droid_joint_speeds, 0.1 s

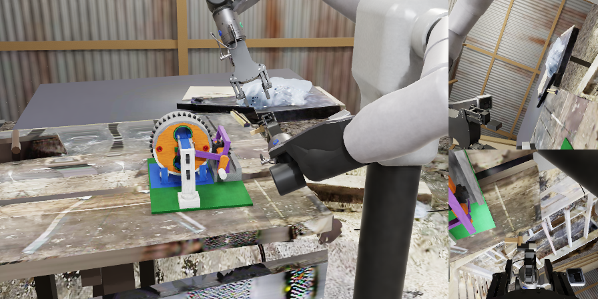R joints 125 29 -126 -92 -98 -39 -64, 340 -14 219, -32 45 -84, -94 0 35, 45. L joints -74 61 117 -103 23 -44 32, 314 24 169, 5 -100 4, -38 -6 -92, 10. Camera 489 1137 531, -6 -93 -36, -100 6 0

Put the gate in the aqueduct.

[0.00, 0.00, 0.00, 0.00, 0.00, 0.00, 0.00, 0.35, -0.01, 0.00, -0.01, 0.01, -0.01, -0.02, -0.03, 1.00]
